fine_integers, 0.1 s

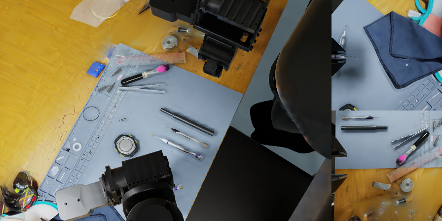R 268 -158 111, 0 0 -100, 14 -99 0, 27. L 246 116 50, -1 0 -100, 77 -64 -1, 7. Camera 147 192 962, 17 -25 -95, -83 -56 0
26793,-15802,11074,31336,2190,-25,2691,24619,11602,4979,-28371,-13366,130,652

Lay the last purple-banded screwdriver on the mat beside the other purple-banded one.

26787,-15818,11079,31330,2210,-15,2784,24595,11596,4990,-28379,-13342,127,0
